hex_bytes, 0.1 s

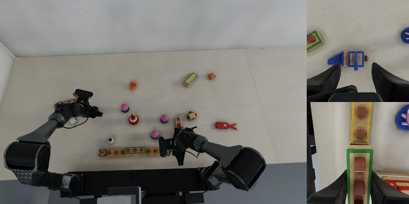R 112 960 173, -5 100 -1, -7 1 100, 31. L -301 929 358, 10 93 36, 96 -1 -27, 51. Camera 1013, 1 92 40, 100 -1 0

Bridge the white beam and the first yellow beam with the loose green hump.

7DB7DB8168177E0805FFF8008008008008008007BE
